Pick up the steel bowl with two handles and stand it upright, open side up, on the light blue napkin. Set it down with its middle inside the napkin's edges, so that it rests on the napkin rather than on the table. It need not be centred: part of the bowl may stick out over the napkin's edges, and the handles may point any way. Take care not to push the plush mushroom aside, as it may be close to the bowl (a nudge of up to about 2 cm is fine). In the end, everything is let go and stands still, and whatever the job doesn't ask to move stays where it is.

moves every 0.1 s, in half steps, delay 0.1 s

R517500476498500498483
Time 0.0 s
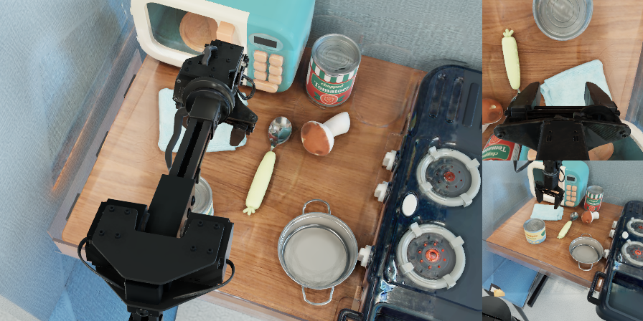C564 R489692356489599504406489533056

R539496454500500496483
R547494443501500494491
R561488442505502492500
R559490442505502494500
R557492444503502494500
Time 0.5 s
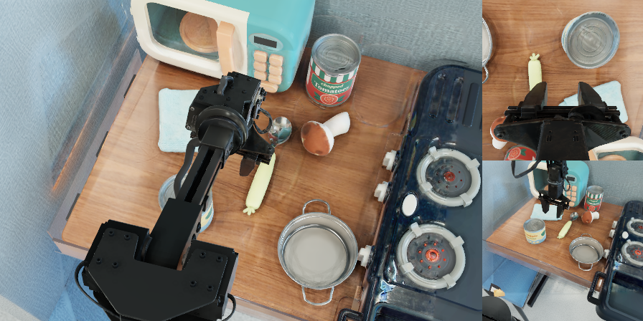C564 R496694344491600499405492532040

R557496444503502492500
R552500449505504492500
R545500457503504494500
R538500466
R531502475505502494500
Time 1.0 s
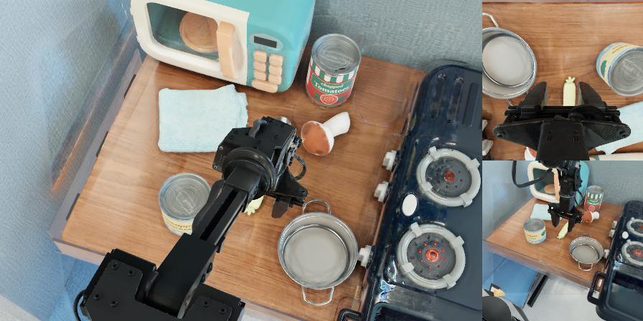C564 R505696331495600498405496532040

R527506479503500494500
R522506484
R519504488503500494500
R517504488503500494500
R515504490
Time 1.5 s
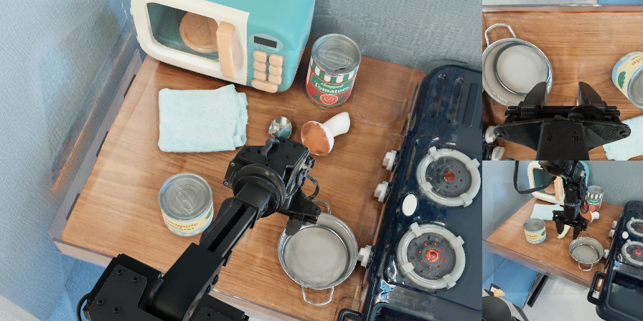C564 R509698327497600497405498532040

R515504490
R517504490
R515500494
R513496495
R510496499
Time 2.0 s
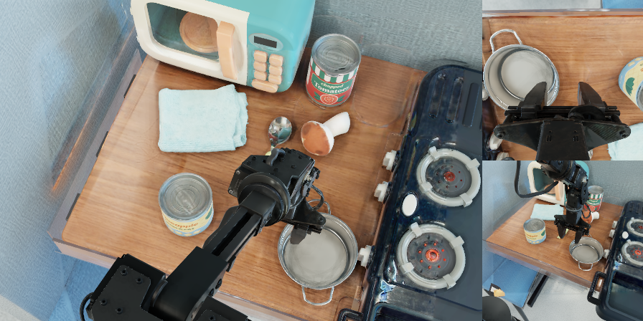C564 R510700325498600497405499532040

R508496499
R508494501
R508496501
R506496499
R506496501
hold
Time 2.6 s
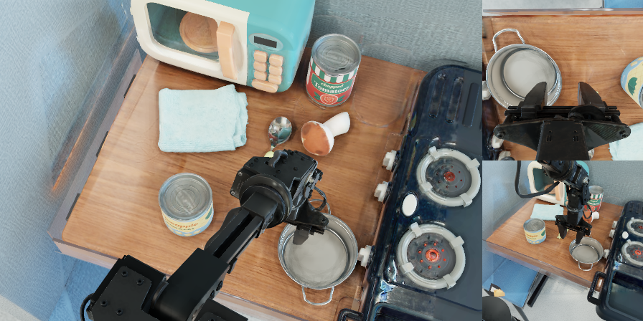C564 R511700325498600498405499532040

hold
hold
R502518498500500498500
R502536496
R499542492
R499542494
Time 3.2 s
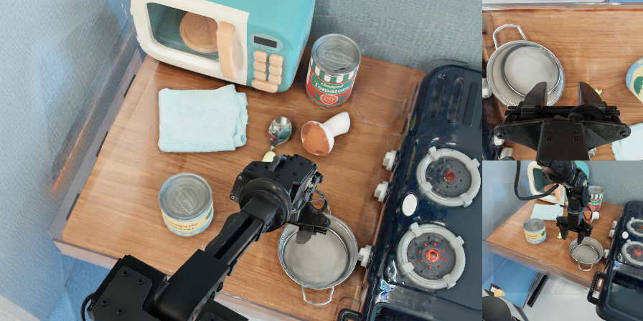C564 R512702325501600502405501532040

R497534494
R497528494
R496518496496500502460
R498510498496500502460
R498508498498502502475
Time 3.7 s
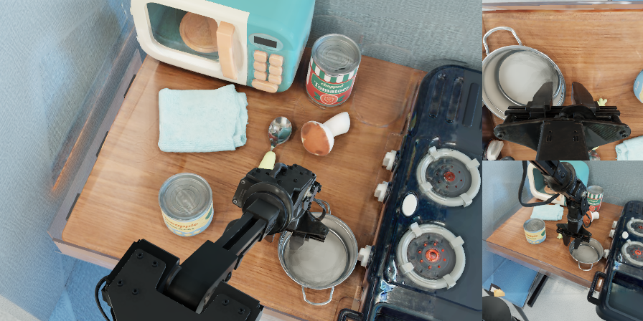C564 R512707325501600501405501532017

R498508498498500502492
R496508496498500502492
R496508496496500502492
R498488498
R498466498
R498438500
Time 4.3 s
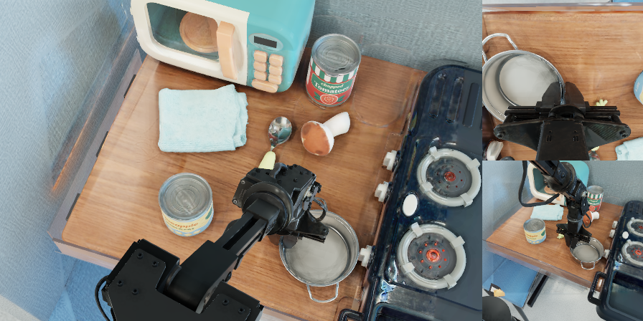C564 R512707324500600499405501531008

R500420504
R507436513509502495492
R507466511509502495492
R504484504
R502488504
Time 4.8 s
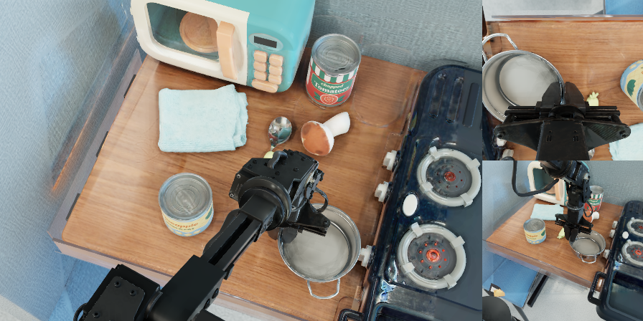C564 R511698323499600497405500531008

R503488506
R503488506
R502490504
R502494502
hold
hold
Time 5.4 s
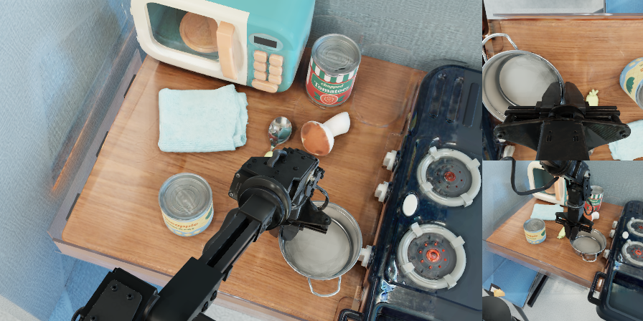C564 R511697324500600498405500531008

hold
R484480518500490500492
R468458531500482500492
R458460548502480498492
R445474556502478500492
R446486550500480500492
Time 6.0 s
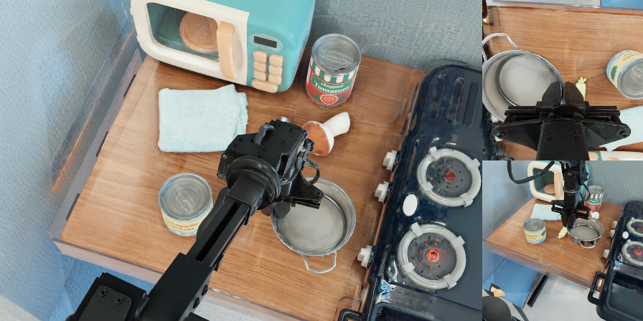C564 R508689330500600499403501524008

R444496550498482502492
R442504554498482502492
R442508554498482502492
R438512551496482502492
R438518553496482502492
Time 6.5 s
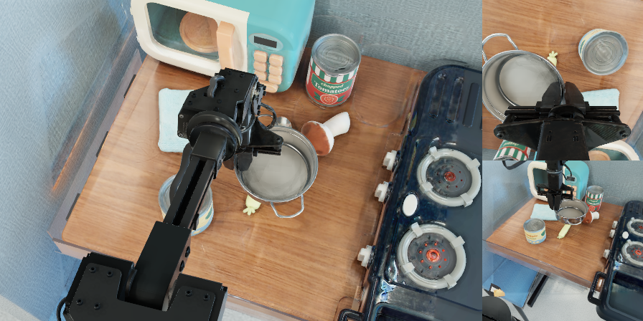C564 R496686343501600501401501512008

R438520551496482502492
R438526549496482502492
R440532552496482502492
R442532548496484502492
R443542544496482502492
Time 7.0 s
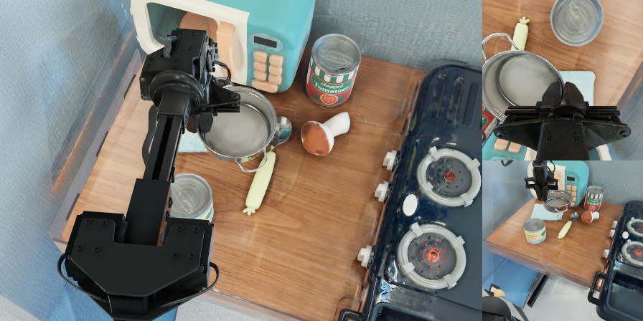C564 R484688356501600501400501499008

R445550540496482502492
R454548533496484502492
R465550522496484502492
R474550515498484502492
R481546510498486502492
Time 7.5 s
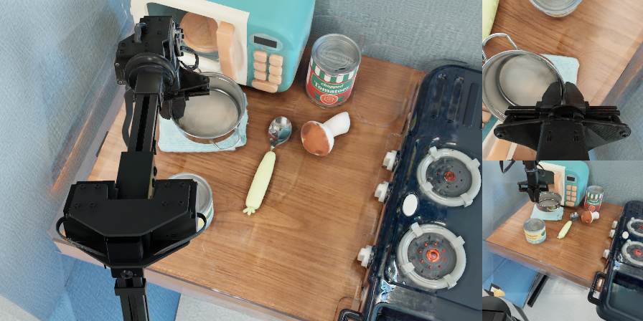C564 R476696364501600499401501488008

R483536510498490502492
R485530510500492500492
R487524507500492500492
R490522503500494502492
R492522503
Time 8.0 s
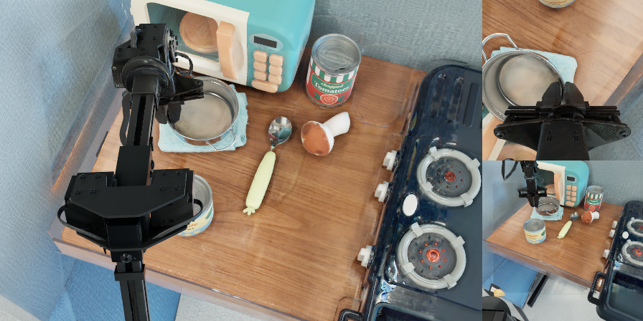C564 R474702366501600499402501483008

R494526501
R494526499
R494526497
R494522495
R494516497
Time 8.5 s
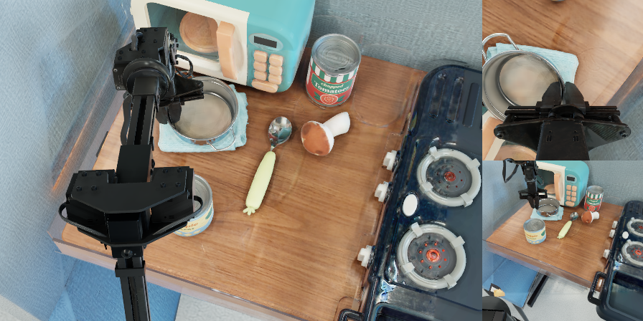C564 R474704367501600500402502482008

R492514495
R492514495
R494514495
R494514495
R494510497
R494508497
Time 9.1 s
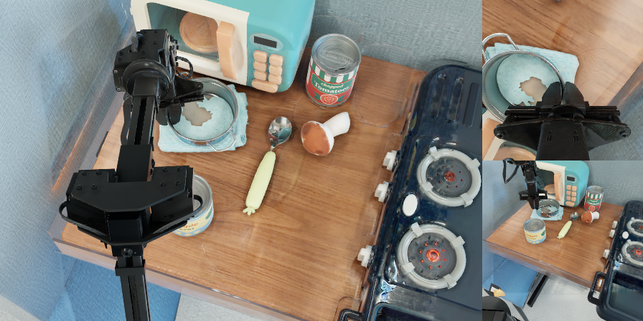C564 R473705367502600500402502481008

R496504500
R498504498
R498504498
hold
hold
R498504498
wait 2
R500500498498500500520
R498502500500500500520
R500500500500500500515
hold
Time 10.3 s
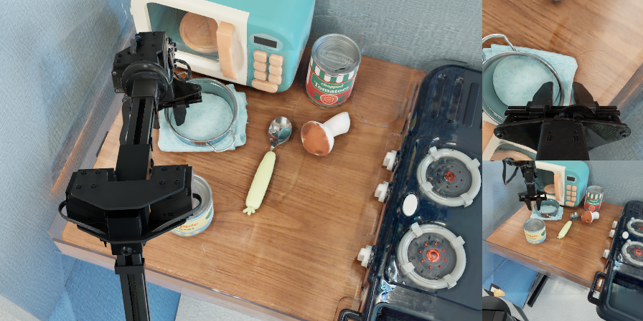C564 R473706366501600499402501480026

R504496502
R502496502
R502496502
R502472500500500500512
R504448500500500500512
R502420502502500500523
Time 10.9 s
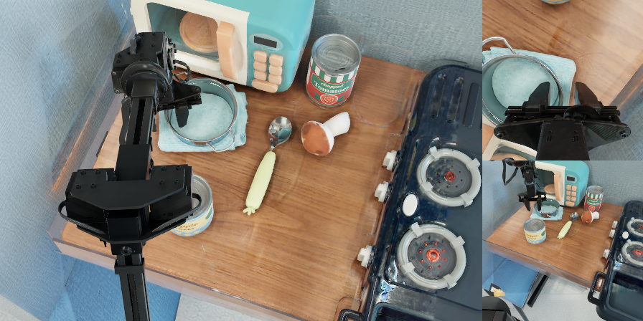C564 R473706365501600496402501480035

R501396510506502501517
R501426508506500499509
R501468506506500499500
R502488502
R502492502
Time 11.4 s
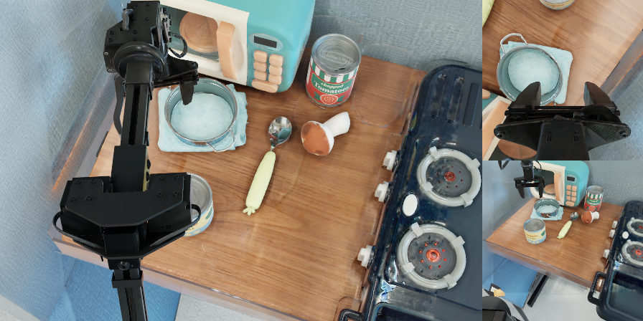C564 R472693366501600498402501480055

R502494502
R502492502
R502494502
R500496500
R502496500
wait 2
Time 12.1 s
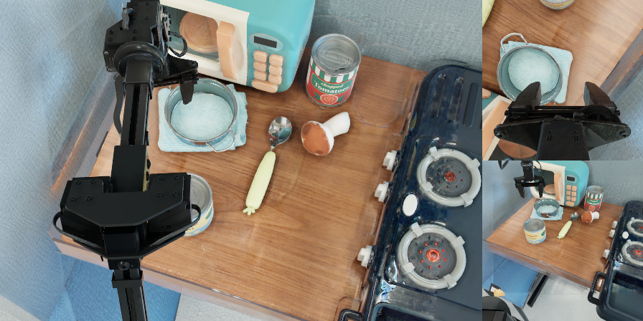C564 R472692366501600498402501480055

hold
hold
hold
hold
hold
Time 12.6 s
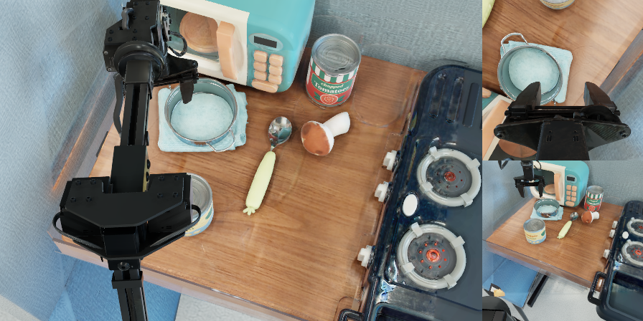C564 R472692366501600498402501480055

hold
hold
hold
hold
hold
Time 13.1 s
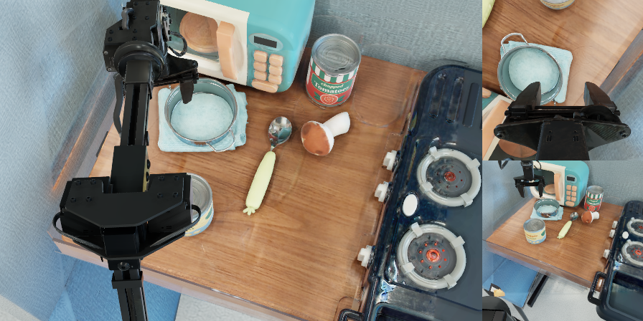C564 R472692366501600498402501480055

done
